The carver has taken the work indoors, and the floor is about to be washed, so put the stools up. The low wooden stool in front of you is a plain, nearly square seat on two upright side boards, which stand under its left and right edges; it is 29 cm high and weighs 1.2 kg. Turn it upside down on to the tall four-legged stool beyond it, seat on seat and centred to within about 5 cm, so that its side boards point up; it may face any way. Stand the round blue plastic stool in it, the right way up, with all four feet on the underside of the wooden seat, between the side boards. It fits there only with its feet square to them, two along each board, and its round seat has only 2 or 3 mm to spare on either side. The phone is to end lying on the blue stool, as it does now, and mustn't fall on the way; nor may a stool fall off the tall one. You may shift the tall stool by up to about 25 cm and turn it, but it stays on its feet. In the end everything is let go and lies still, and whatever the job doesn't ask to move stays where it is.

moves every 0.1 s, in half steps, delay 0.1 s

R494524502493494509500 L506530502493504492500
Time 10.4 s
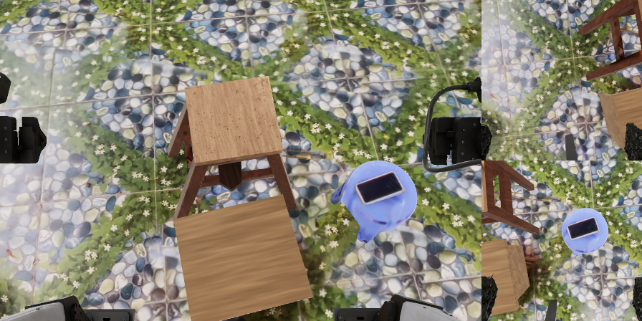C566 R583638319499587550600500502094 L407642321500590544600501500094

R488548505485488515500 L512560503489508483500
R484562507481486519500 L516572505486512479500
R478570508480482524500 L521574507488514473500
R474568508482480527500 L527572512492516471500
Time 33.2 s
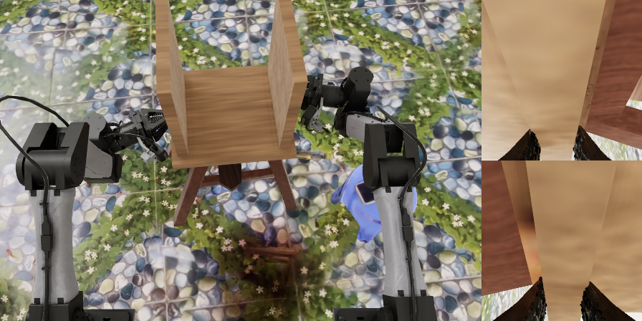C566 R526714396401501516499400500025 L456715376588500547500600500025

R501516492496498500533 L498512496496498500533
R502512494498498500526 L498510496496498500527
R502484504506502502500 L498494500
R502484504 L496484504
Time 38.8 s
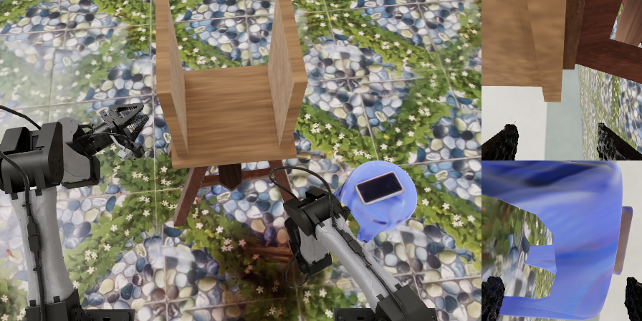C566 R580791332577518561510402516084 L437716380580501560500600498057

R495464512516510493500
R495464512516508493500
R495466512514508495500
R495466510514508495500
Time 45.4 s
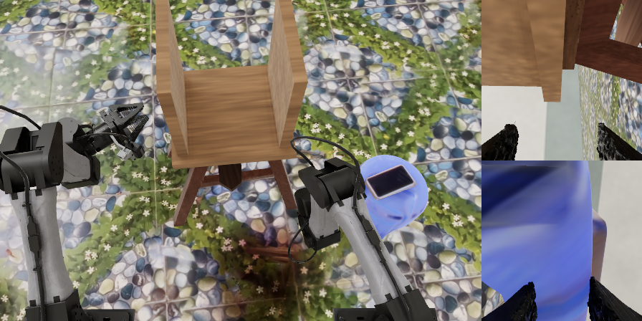C566 R587763338588511547507401511035 L437717380580501560500600498057

R461352541504484502490
R460354535502482502490
R462362529498478502490
R460364527498476500490
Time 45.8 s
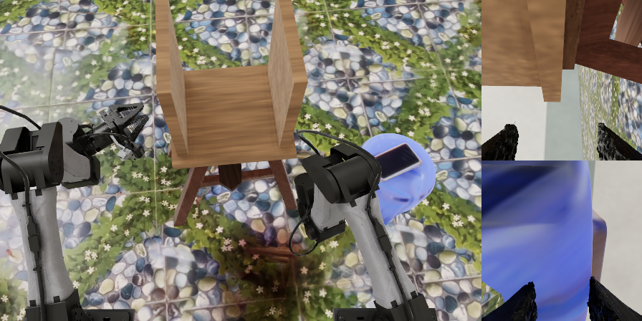C566 R583738342585510552506401509035 L437717380580501560500600498057

R458366527496474500490
R452364527498470502490
R450362524496466502490
R447366516494464500490
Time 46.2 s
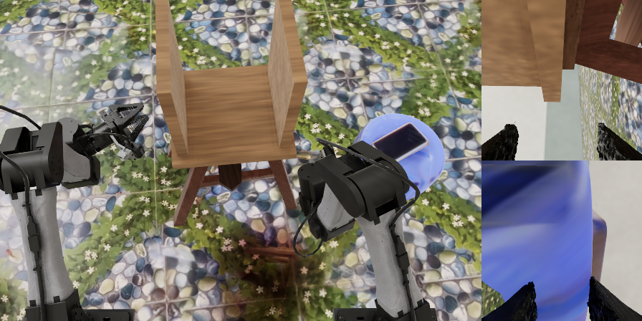C566 R578714343581509559505400508035 L437717380580501560500600498057

R445374512492460499490
R444384502490458497490
R442392496490454497490
R441404488490452497490
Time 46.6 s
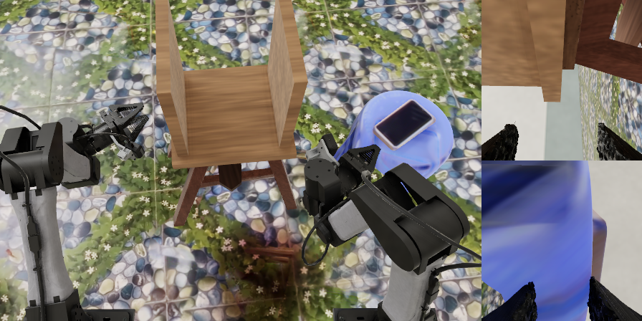C566 R573691340573507568505400505035 L437717380580501560500600498057

R441412484490450495490
R442424478490450495490
R440432474490448495490
R440442468492448495490
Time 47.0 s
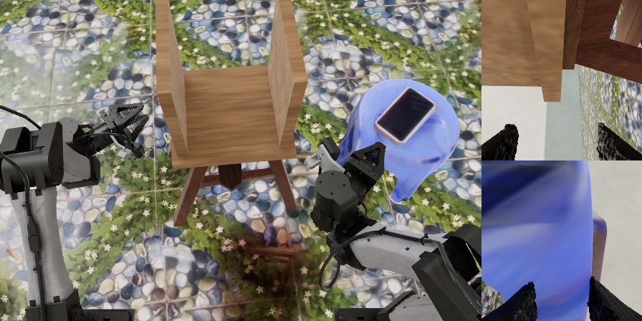C566 R568675333562507578504400505035 L437717380580501560500600498057

R439450466492448495490
R441460464492450495490
R443462464492450495490
R443468462491450493490
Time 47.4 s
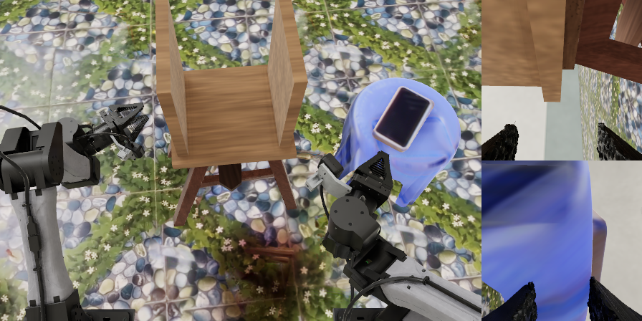C566 R564665323549506587504400505035 L437717380580501560500600498057

R445472460491450493490
R445480458489450491490
R447482456489450491490
R449484454491450489490
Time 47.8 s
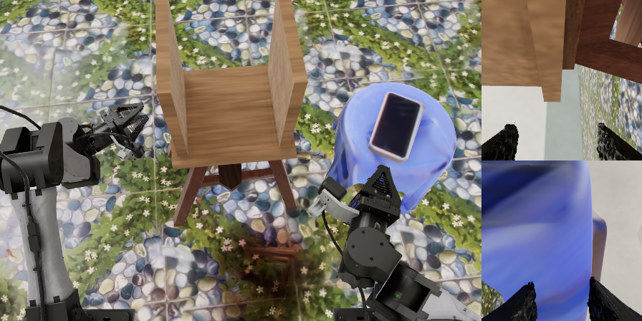C566 R561660314533506594503400506035 L437717380580501560500600498057

R452484449491452489490
R452478445495450490490
R450472441495448492490
R446460446498444498490
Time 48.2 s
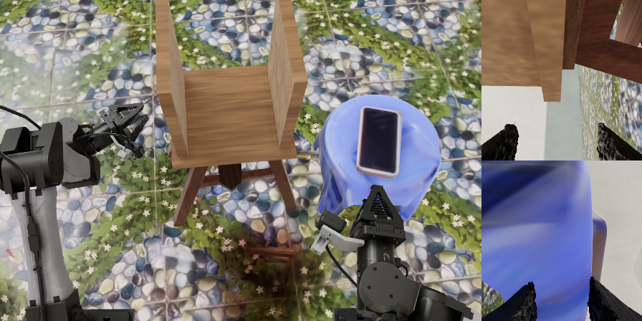C566 R556659304511507599497400508035 L437717380580501560500600498057

R444450450500444502490
R443446454501444508490
R439444456501444510490
R431438459501442514490
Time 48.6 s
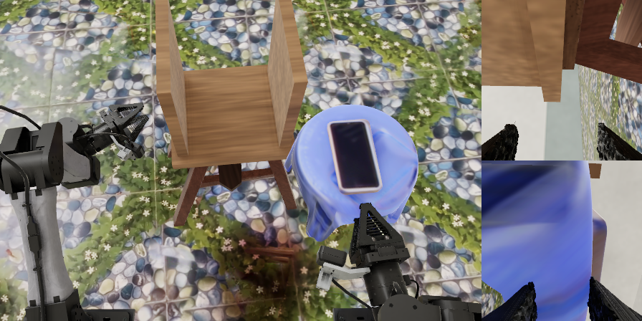C566 R549656296484506599495400506035 L437717380580501560500600498057

R425432459503442518490
R415426458502444524490
R401418455502442532490
R397422459500452530490
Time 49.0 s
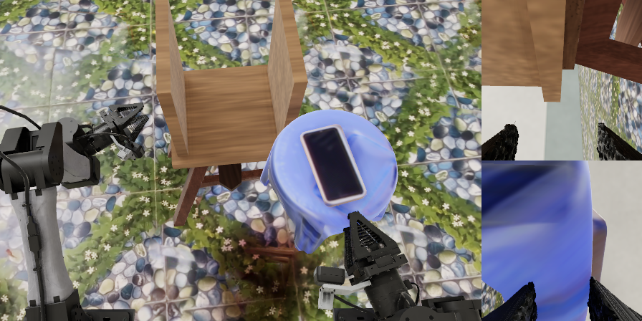C566 R542653292467505594497400504035 L437717380580501560500600498057

R397430461500460524490
R399438463499468520490
R401438465498472522490
R408438470498478524490
